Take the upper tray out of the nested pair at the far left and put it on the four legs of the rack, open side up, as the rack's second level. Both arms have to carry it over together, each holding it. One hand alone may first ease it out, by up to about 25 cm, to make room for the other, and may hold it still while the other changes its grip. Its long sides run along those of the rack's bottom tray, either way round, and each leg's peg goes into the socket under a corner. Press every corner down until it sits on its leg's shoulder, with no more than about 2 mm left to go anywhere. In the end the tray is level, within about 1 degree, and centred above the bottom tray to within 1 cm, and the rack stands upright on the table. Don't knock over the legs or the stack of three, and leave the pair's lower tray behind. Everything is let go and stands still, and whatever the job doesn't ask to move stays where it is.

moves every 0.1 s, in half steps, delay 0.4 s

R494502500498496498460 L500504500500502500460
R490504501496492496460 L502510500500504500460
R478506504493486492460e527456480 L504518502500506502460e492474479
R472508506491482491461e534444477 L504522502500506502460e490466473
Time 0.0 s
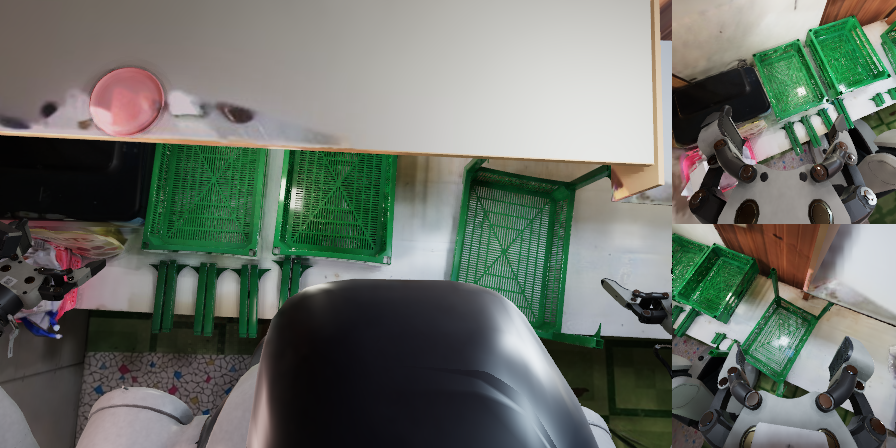C580 R619679267475558577593492537121e600681158 L395675273533559573591502458121e406678167

R478512502491486491473 L502524498496506502472
R478508502493486492488 L502522500496506502487
R474508504491482491500e530464500 L504522502498506502500e491480489
R474508504491482491500e532460500 L504520502500506500500e491476485
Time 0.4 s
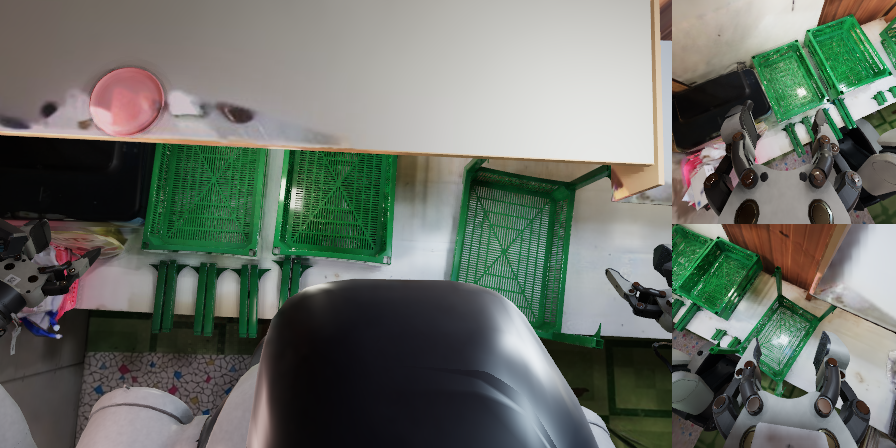C580 R616680268472561574590490543070e603677157 L396677273535558573589503455069e405676165

R474510504491482491500 L504526498498508502500
R472510504491482489500 L504526500498508502500
R474508504491484491500 L504520502500506502500
R474508504491482491500 L504520502500506502500
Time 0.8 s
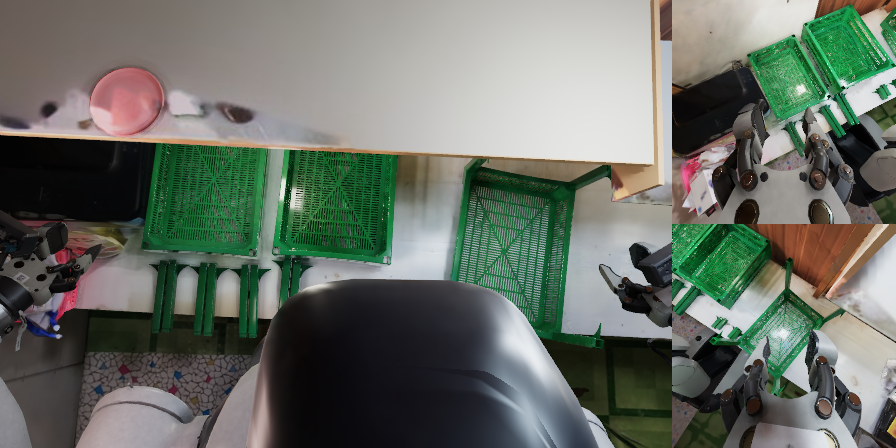C580 R611681269468567567584487553051e609670157 L396681273537560571587504451049e404673163

R472510504491480491500 L506522502500508502500e494494498
R474508504493484492500 L504520502500506500500e492490499
R472508504493484492500e527470518 L504524500498506500500
R470510504491482491500e532466524 L504524502498508502500
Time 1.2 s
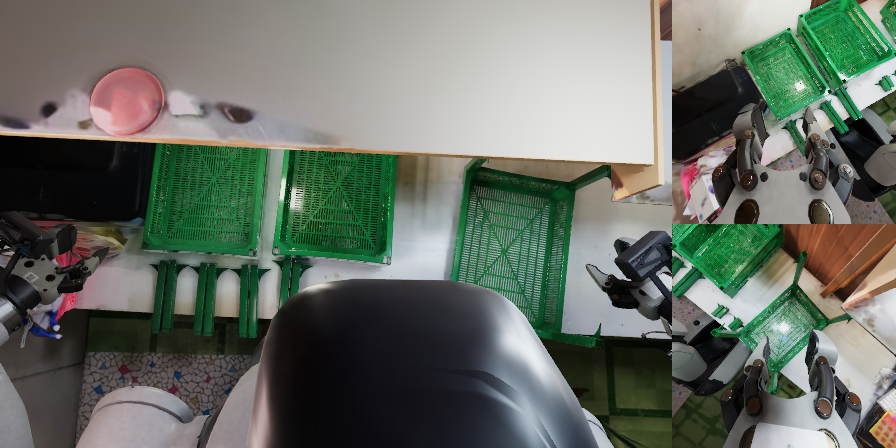C580 R607683270465573559576485563051e614665159 L397686273540561568584506446049e403672163

R474508502491482489500 L504520502500508502500
R474508504491482491500 L504520502500506502500
R472508504491480491500 L504526500498506502500
R476508504491482491500 L504524498496508502500
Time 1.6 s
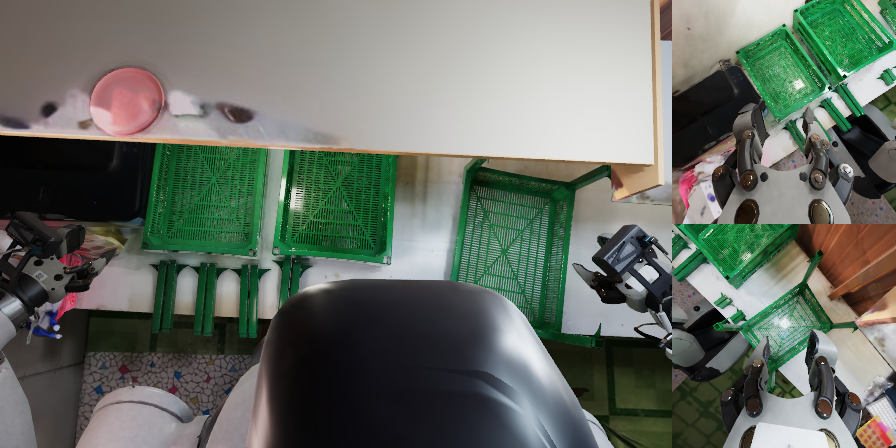C580 R601685271463578551568484572051e620661163 L398690273543562566581506442049e402671163

R474508504491484491500 L504526496496508502500e469448492
R472510504491482491500 L504526498498508502500
R474510502491482493500 L504526498496506502500
R474508502491482491500 L504524500498508502500
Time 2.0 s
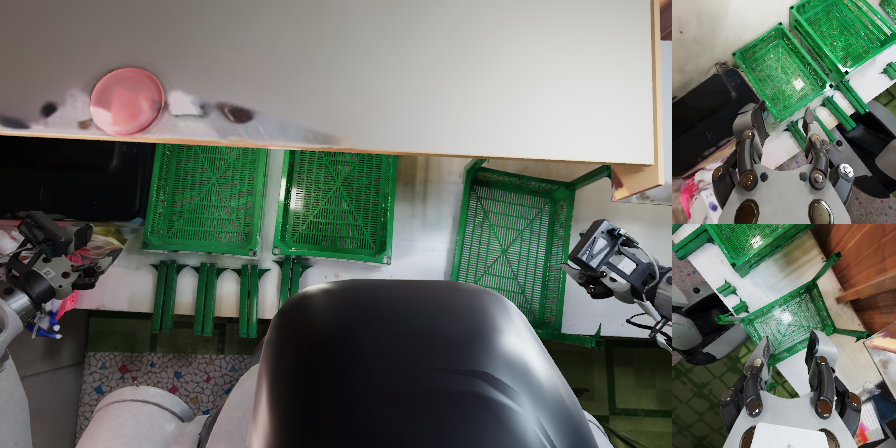C580 R596686271463583542557484581051e625656169 L399694274545562565578508438049e400667162

R472510504491482491500 L506524500500508502500e476466506
R474508504491484493500 L504526496496506502500
R474508502491484491500 L504526498496506502500
R474510502491482489500 L504524502498508502500
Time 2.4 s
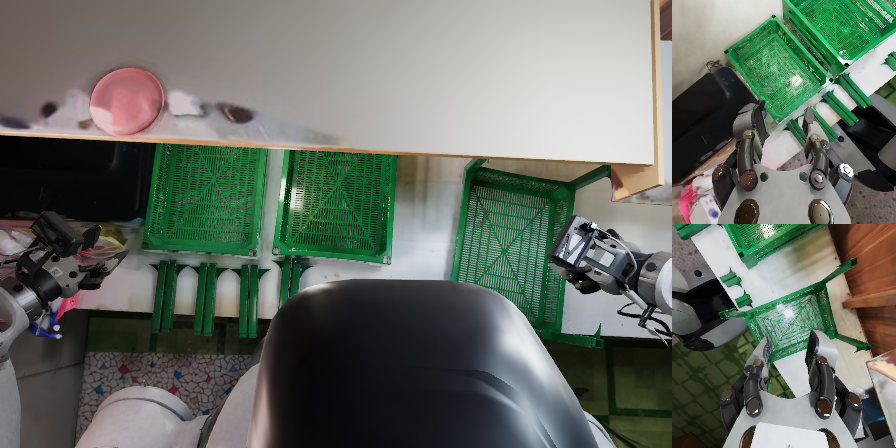C580 R591688272464587533546486588051e630651176 L400698274547563562575509434049e395660162

R474510502491482493500 L504520502500508502500e481476512
R474508504491482493500 L504522500500508502500e479474512
R474510504491482491500 L504528498498508502500
R476508502491484491500 L502524498498508502500
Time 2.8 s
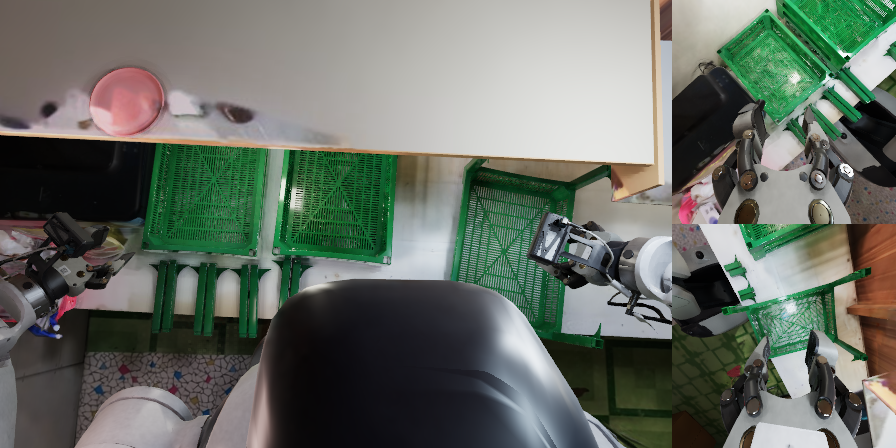C580 R586689273467591524535488593051e633647184 L401703274549564559571510430049e392656163

R476508502491482491500 L504520502498512502500e479480520
R472508504493480490500 L504522502498514504500e474474524
R474508502493482490500 L504524498496512504500
R474508502495480492500 L504524500498512504500
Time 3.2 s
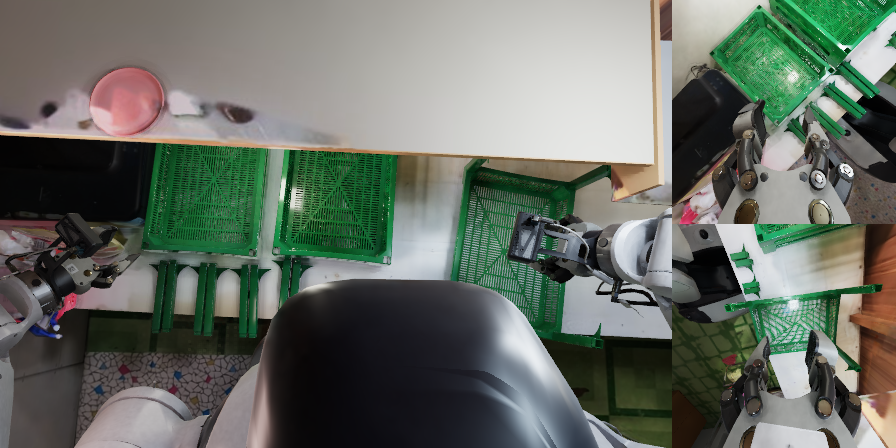C580 R581691274470594515523492597051e636642194 L402708275551565556567511426049e389653166

R472508502497476492500 L504524502500516504500e476476528
R476506502500480494500 L504520502498514504500e474466530
R476506502502478496500 L502526496496514506500
R472506502504472496500e495470533 L504526498498516506500
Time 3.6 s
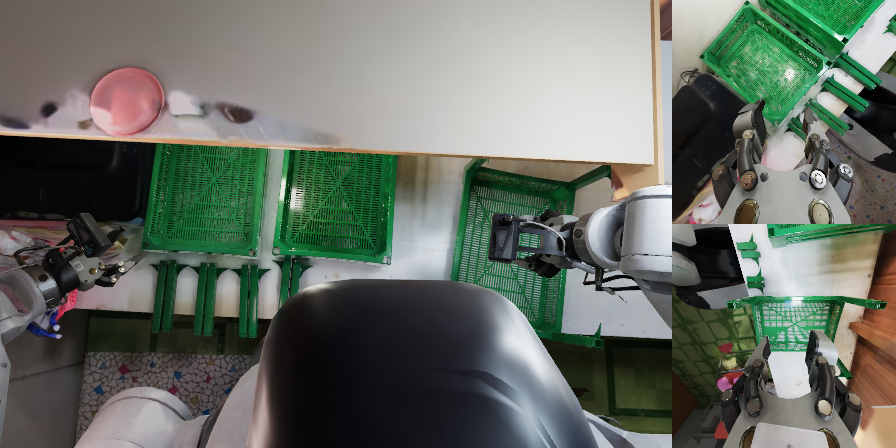C580 R576692275475596508510495599051e636637204 L402712275554567551560512421049e385650170

R474504500502476494500e494468531 L504522500498512504500e479470534
R478498504504476494500 L504520502498512504500e473458540
R472502504506472496500 L504528496496516504500
R476504502504476496500 L502524498498514504500
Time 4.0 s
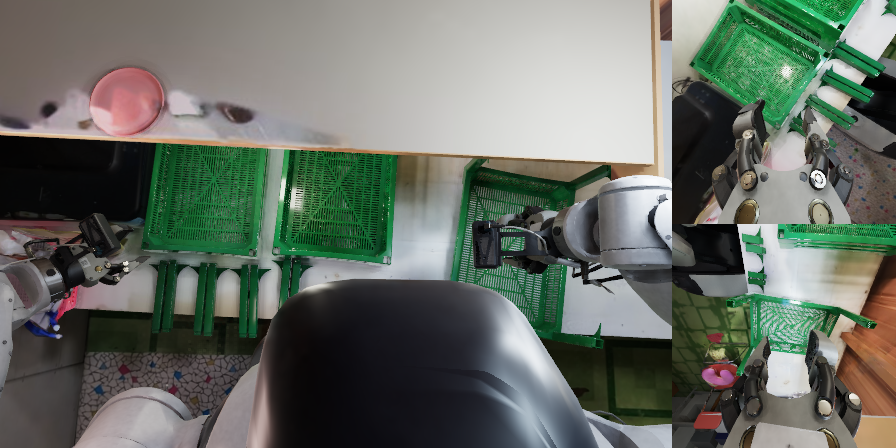C580 R571693275477597504493494600051e636634211 L403716275557569544550514414049e380646176

R474504500504476494500 L502522500498514504500
R472502502504474494500 L502522502498516506500e482470548
R474502500504476496500 L502522502498514506500e483468545
R474504500504476496500e486474529 L504526496496514504500
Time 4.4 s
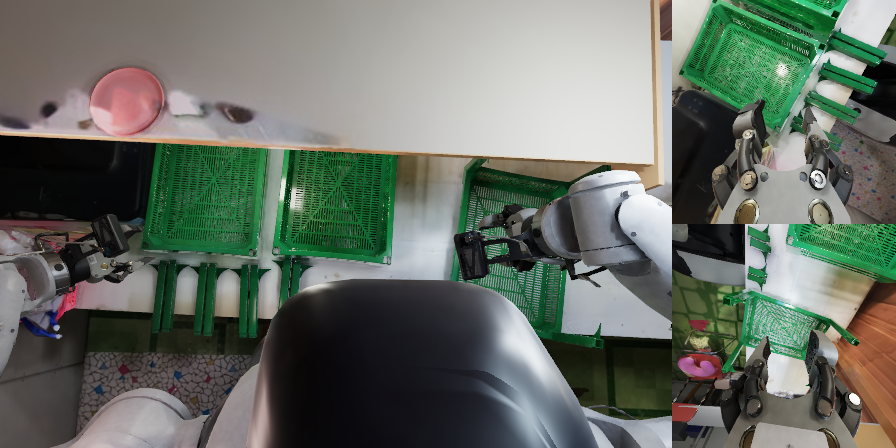C580 R565694276480598503475492597051e634629217 L404721275560571538541514410049e376641183

R470504500504472496500e481456534 L502526498498516504500
R476502502504474494500 L502522498498514504500
R480500502504476494500 L502522500498514506500
R482500503505474492500 L504524500500516506500
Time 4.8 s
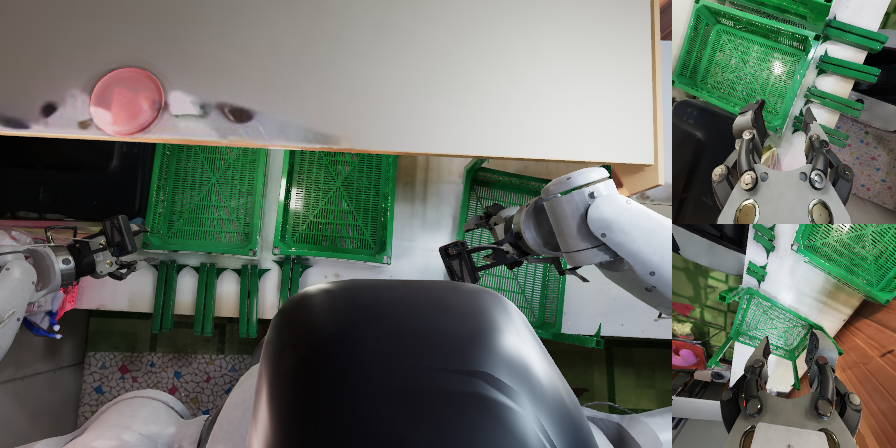C580 R560694277483598503459490591051e632624224 L405725276561573532531515406049e374637191

R486500505505476492500 L504522500500514504500
R482502503504478494500 L502522498498512504500
R482502503504478494500 L502520498498512504500
R482502501504478494500 L502520500498512504500
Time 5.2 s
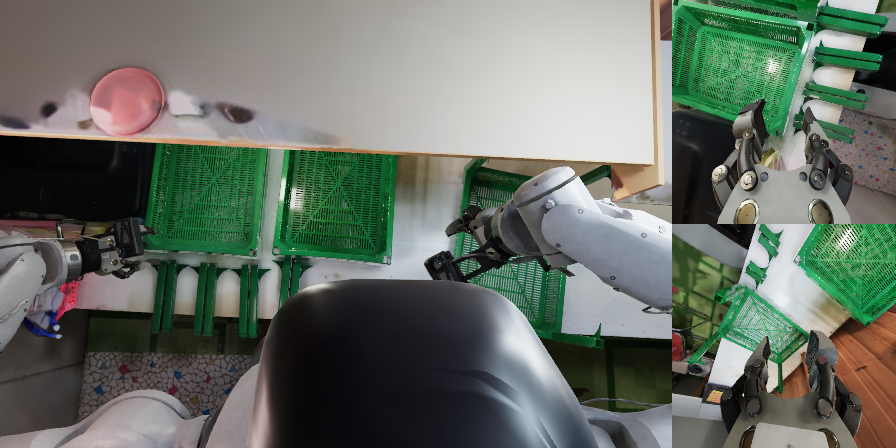C580 R553695277484599502443489581051e626612229 L406729276561575525520516403049e372635199

R488502501504484496500 L500516498498510504500
R488502503502486496500 L500514498498508504500
R484502501502486496500e469470514 L500514500498508502500
R486502501502486496500e469470512 L502514500498510502500
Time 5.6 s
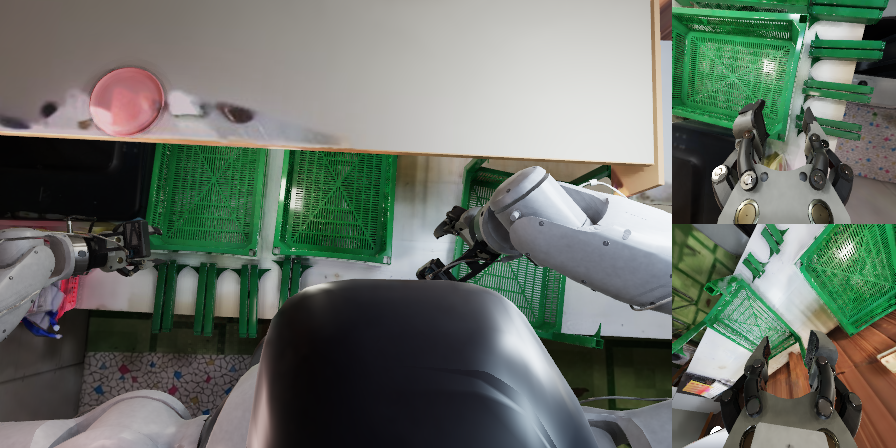C580 R549695277487599503430489570051e619602233 L407733276561576519511516402049e372634206

R490502501502486496500 L500514498498508504500
R490502503502488498500 L500512498498506502500
R490502501502492498500e474474504 L500510498500506502500
R490502501502492498500e466464503 L500508498
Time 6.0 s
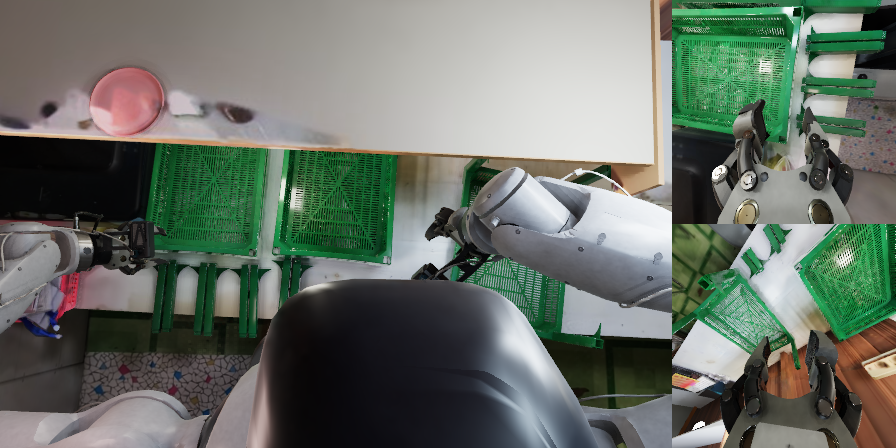C580 R546695277489599503423489562051e615598236 L407736276561578515504516401049e372632212

R496500502502490496500 L502508498500504502500
R496500502502492498500 L502508500498506502500
R494500502502492498500e472474500 L500508500498506502500e504490528
R492502499502492498500e462464499 L498508500
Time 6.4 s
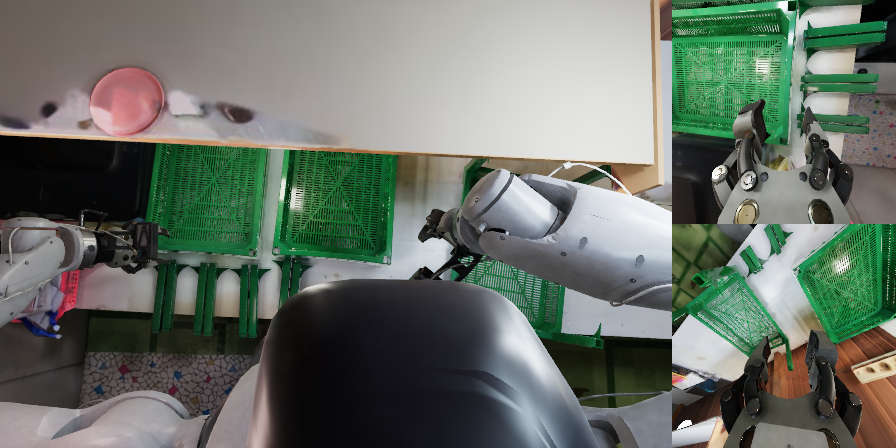C580 R543696277490599504418489556051e611595238 L407738276560579512499516401049e372631216

R496500502502492496500 L498506500500504502500
R496500500502492496500 L500506500500506502500
R492500503502492498500e466474499 L500508500
R494502500500494498500e459466495 L500506498500504500500
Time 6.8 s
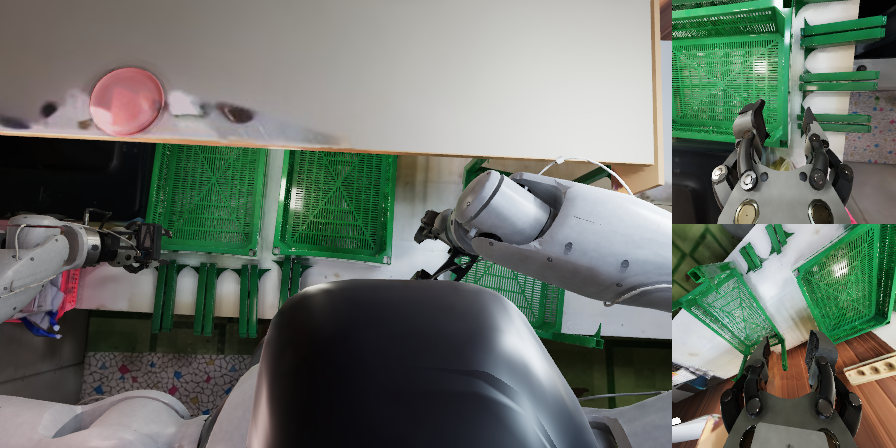C580 R541696277490599504415490551051e606591238 L408739276560580509496515401049e373631220

R500500504502494496500 L500506498500504500500
R496500504502494498500 L500508500498504502500
R492500503502492498500e463474495 L500508500498504502500
R494500500502494498500e455468491 L500506500
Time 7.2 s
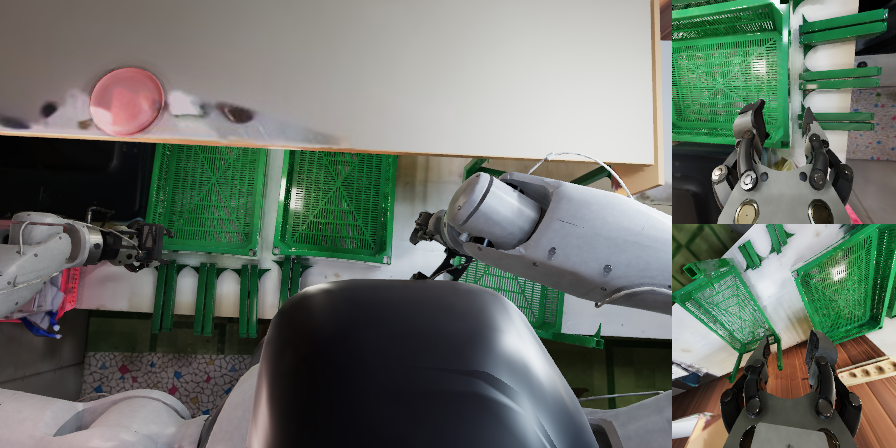C580 R540696277491600504412490546051e601586239 L408740276559580508493515401049e373630223

R504500502 Le505492514
Le503492512
hold
hold
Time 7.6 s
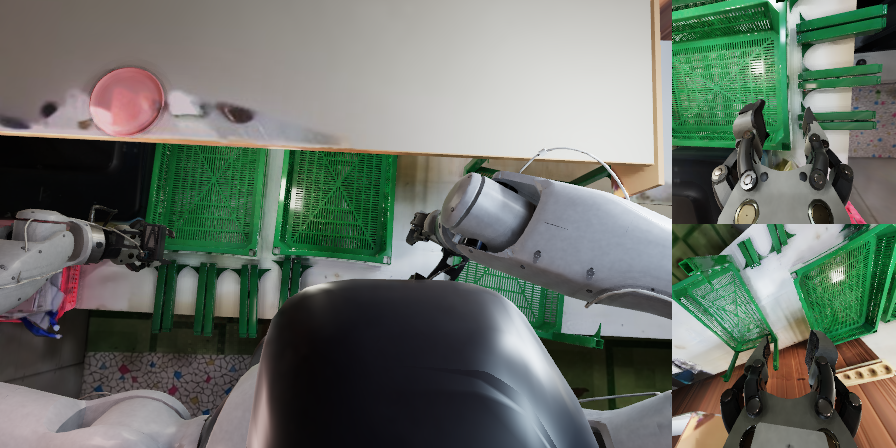C580 R538696278492600505410491542051e595583238 L408741276559580506490515402049e374629226

hold
L500506502
L502512502
L506522500
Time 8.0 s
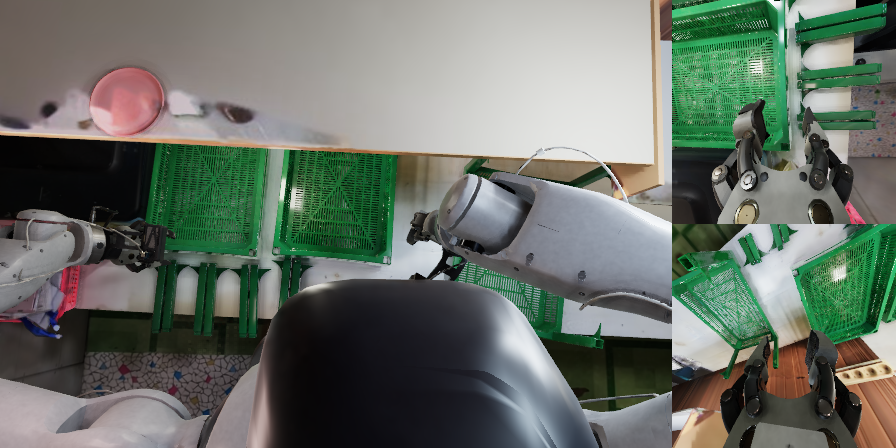C580 R538696278493600505409492542051e593581238 L408742276559581506490514402049e375629228

L508526499
L506520498
L504520498e515500535
L504526502e520502545
L502522496
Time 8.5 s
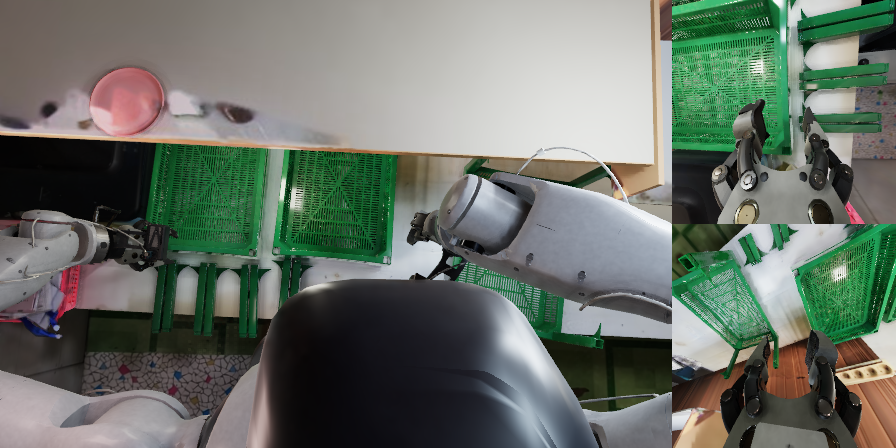C580 R539696278493600505409492542051e592580238 L409745277559580506490515402049e376629231

L502522494
L504526498
L504520498e516506531
L502516496e518502531
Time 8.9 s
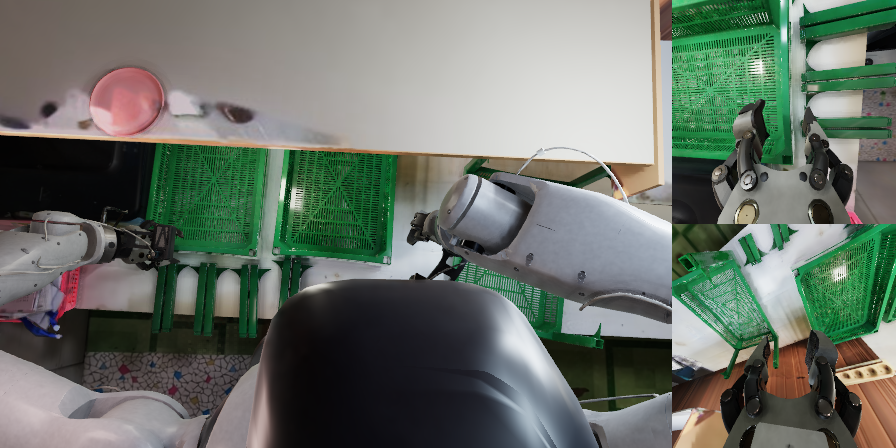C580 R539696278493600505409492542051e592580238 L410749277559580506490515402049e379630238

L500518496
L498516496
L500510494
L500506496500502500460e509498513
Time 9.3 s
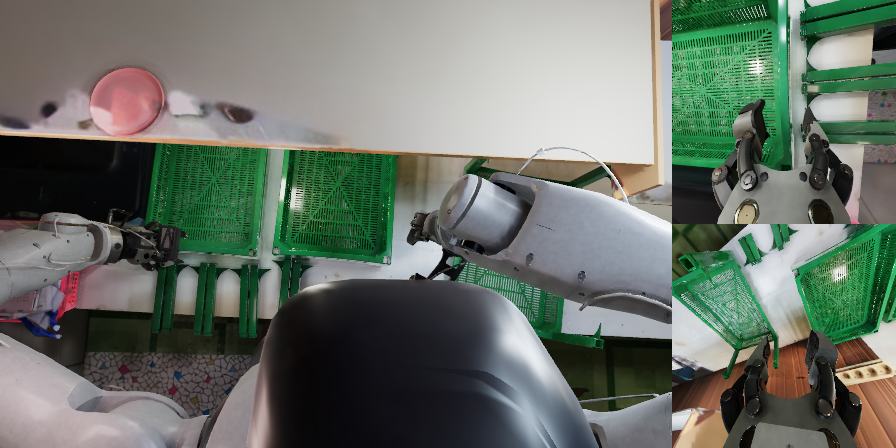C580 R539696278493600505409492542051e592580238 L411753278559580507490515402049e381632242

L500502498500502500460e509498513
L498502496498502502465
L498500500500500502484
L500500500500500500486
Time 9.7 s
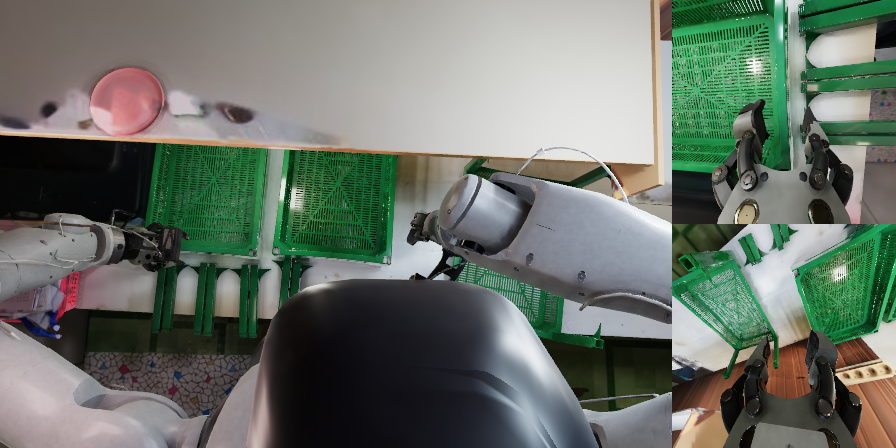C580 R539696278493600505409492542051e592580238 L411755277559580506490515402042e383633245

L500500498500500500486
L500502498500500500486
hold
hold
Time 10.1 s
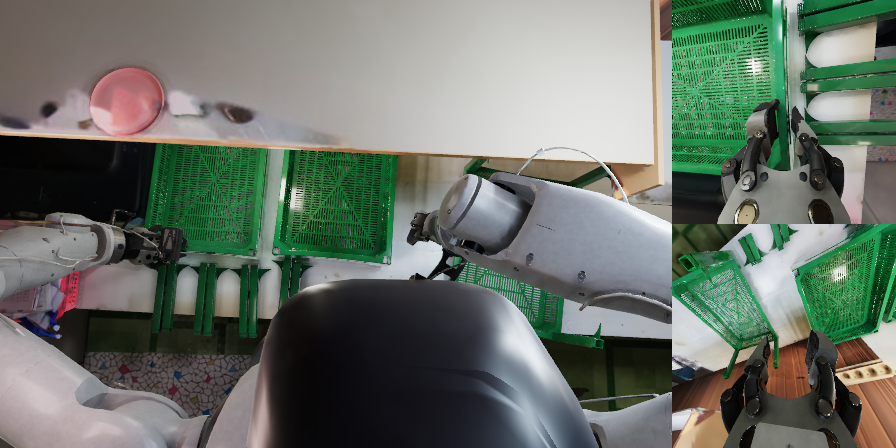C580 R539696278493600505409492542051e592580238 L411755277559581506489515402015e384632247

L500486500
L500470500
L506442496
L513422491
L529412484
L540410479
L556414476
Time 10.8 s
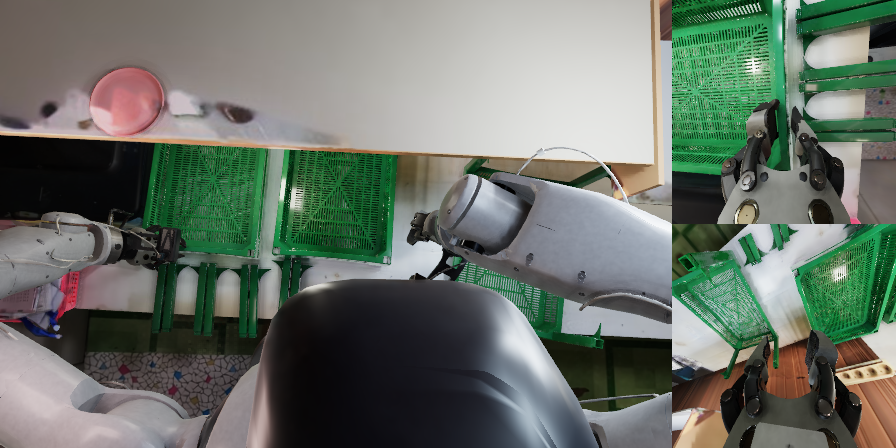C580 R539696278493600505409492542051e592580238 L411751276558581505488514402015e382629244

L564420477
L572428474502504498490
L576434474
L576440474500504500490
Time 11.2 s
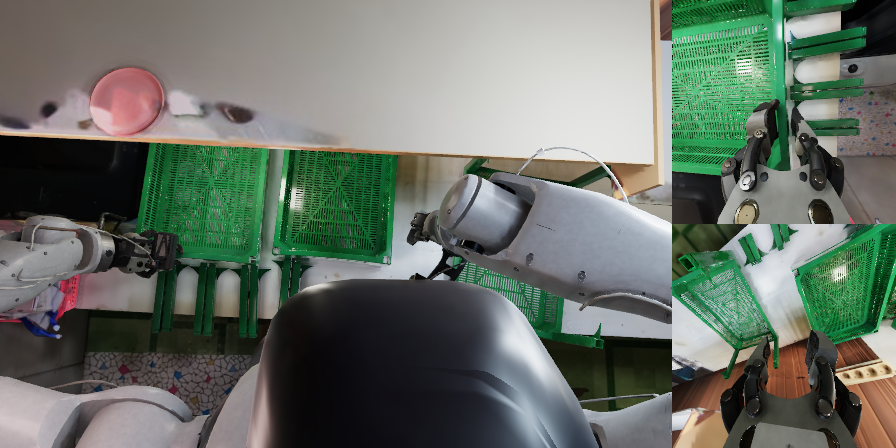C580 R539696278493600505409492542051e592580238 L416735271558581505489513402015e378616231

L572442474
L553458482502504500490
L535472489
L518486495
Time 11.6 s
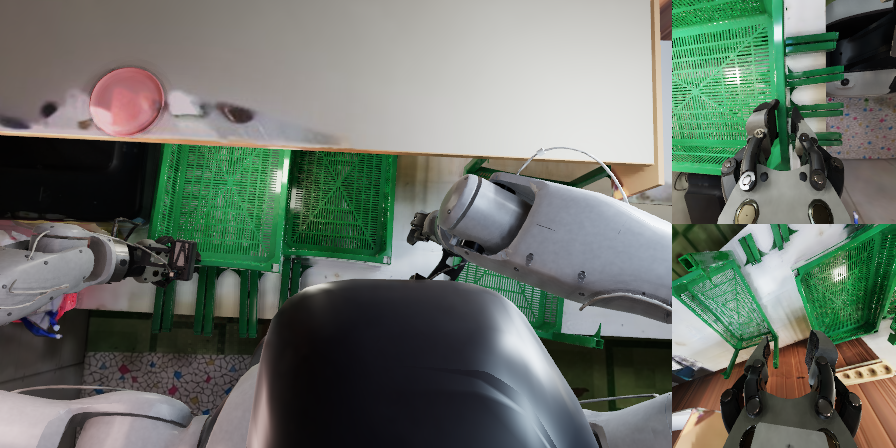C580 R539696278493600505409492542051e592580238 L431721266559581505488514402015e381603228

L508494497
hold
hold
hold
